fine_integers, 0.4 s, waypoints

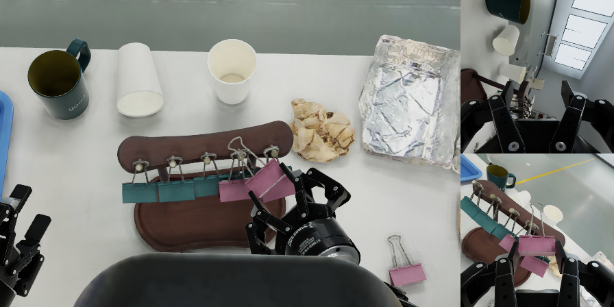R 349 -59 231, 77 39 -50, 60 -73 34, 50. L 320 249 213, 92 -31 -22, 28 16 95, 67. Camera 48 -13 1149, 35 1 -94, 2 -100 0
34865,-5901,23100,-24365,-11498,-15529,5034,32023,24905,21270,13668,12541,7104,6747

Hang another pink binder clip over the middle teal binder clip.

34972,-2225,22730,-24231,-11192,-15921,868,32024,24902,21275,13659,12544,7099,6754
